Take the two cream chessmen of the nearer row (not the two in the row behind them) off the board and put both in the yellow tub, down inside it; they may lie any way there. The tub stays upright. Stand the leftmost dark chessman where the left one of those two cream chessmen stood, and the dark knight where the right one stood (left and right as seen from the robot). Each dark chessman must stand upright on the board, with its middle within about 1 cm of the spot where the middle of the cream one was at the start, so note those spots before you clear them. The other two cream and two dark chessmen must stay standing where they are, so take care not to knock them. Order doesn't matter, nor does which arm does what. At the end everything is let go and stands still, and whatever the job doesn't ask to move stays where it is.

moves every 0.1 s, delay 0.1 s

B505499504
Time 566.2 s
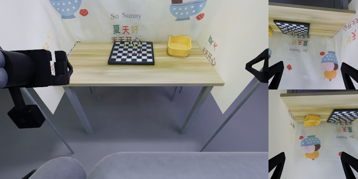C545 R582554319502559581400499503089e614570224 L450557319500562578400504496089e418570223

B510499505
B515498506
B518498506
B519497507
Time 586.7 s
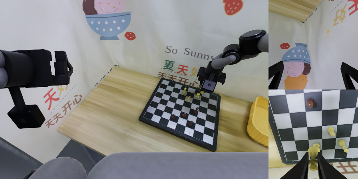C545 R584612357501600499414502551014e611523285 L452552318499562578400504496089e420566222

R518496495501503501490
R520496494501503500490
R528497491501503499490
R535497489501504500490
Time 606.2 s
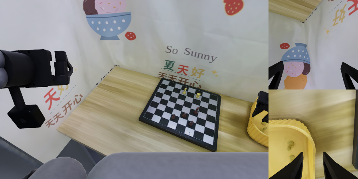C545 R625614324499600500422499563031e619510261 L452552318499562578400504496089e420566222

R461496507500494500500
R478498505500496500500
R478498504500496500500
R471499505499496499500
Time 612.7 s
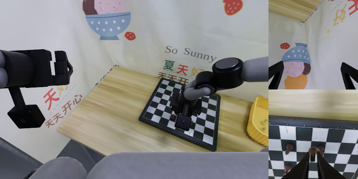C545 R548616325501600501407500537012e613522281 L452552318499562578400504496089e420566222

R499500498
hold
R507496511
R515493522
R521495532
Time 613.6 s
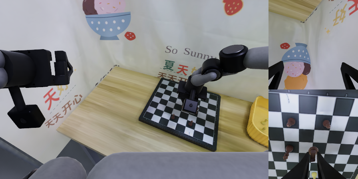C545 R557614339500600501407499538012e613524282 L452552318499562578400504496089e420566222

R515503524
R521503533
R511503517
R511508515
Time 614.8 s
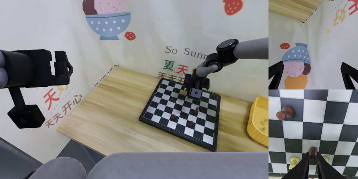C545 R570622360500600500407500537012e603527294 L452552318499562578400504496089e420566222

R501509503e491498507
R502508503
R501506505
R500508502
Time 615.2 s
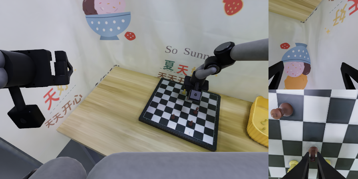C545 R571626361500600500407500538012e601527296 L452552318499562578400504496089e420566222

R499509500
R499505500
hold
hold
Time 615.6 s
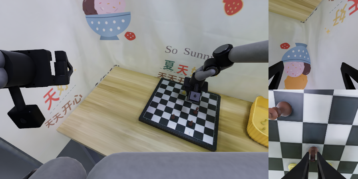C545 R572628361500600500407500537012e601529297 L452552318499562578400504496089e420566222

hold
R499500501500499500521
R499500500500500500521
R499488499501500500517
R498476498
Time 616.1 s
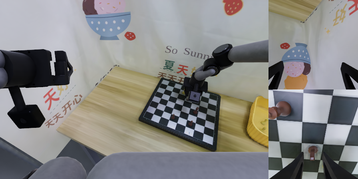C545 R571628361500600499407500536030e601528297 L452552318499562578400504496089e420566222

R489469490
R481469481
R474480474
R476488476
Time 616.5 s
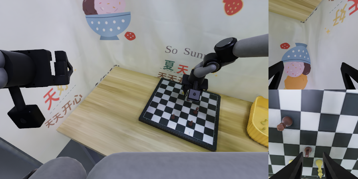C545 R565618354501600500407501536031e603521293 L452552318499562578400504496089e420566222

R482492481
R481494481
R480496481
R480497480
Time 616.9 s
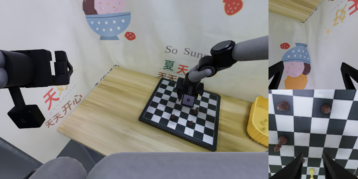C545 R556617345500600500407500536031e605518290 L452552318499562578400504496089e420566222

R490497489
R493498492
R492499492
R491500490
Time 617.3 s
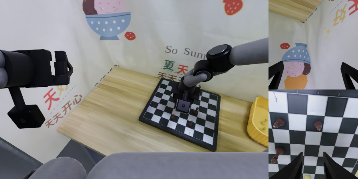C545 R551617340500600500407500536031e605517289 L452552318499562578400504496089e420566222

R493500493
R494499494
R495500494
R496500495
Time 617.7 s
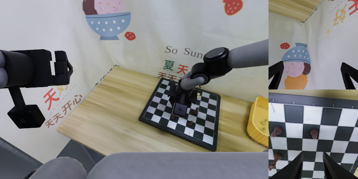C545 R548617337500600500407500536031e605516289 L452552318499562578400504496089e420566222

R495500495e503505499
R495500494e503505499
R498501495
R500501497
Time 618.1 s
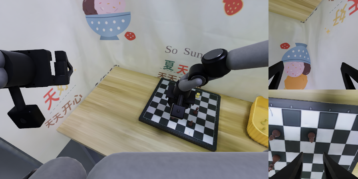C545 R546617335500600501407500535031e605517289 L452552318499562578400504496089e420566222

hold
hold
R501509499
R501516499
R501518498
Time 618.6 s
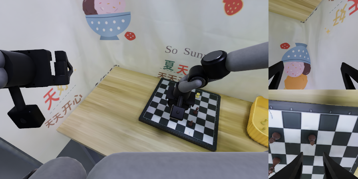C545 R546619335500600500407500536031e605518289 L452552318499562578400504496089e420566222

R501514500
R501511501
R501510501
R501509500
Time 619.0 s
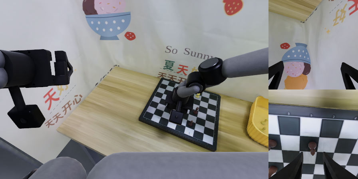C545 R546624334500600500407500536031e605521291 L452552318499562578400504496089e420566222

R502509501
R502509501
R501509501
R501505500e495498504
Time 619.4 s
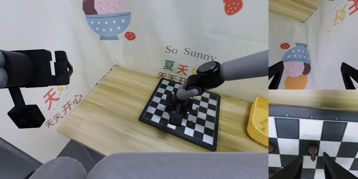C545 R546627334500600500407500536031e604523292 L452552318499562578400504496089e420566222

R501502500e496497503
hold
R500499503
R500499502
